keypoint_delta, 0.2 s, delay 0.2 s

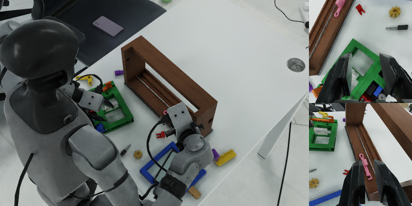R 58 903 545, -27 46 85, 90 -19 39, 16. L -139 971 600, 74 67 -6, -37 33 -87, 39. Camera 1054, 0 84 55, 100 0 0

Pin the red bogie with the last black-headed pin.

R501501500498501498506499501 L518489495456523474491519461
